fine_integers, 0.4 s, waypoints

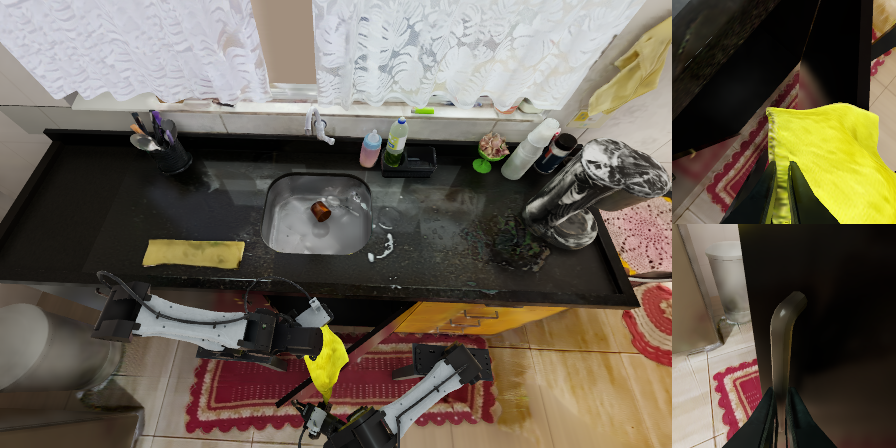R -145 124 -204, 36 89 -27, 93 -37 2, 9. L 49 90 57, 31 -35 -89, -73 -68 1, 8. Camera -93 14 919, 48 3 -88, 7 -100 0
-14458,12393,-20427,-17152,-11865,-13204,902,4872,8992,5720,26318,-11415,6391,844

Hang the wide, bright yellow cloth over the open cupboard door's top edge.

-14456,12542,-20235,-17191,-11735,-13275,0,6494,11662,-2884,26835,-12837,4507,0
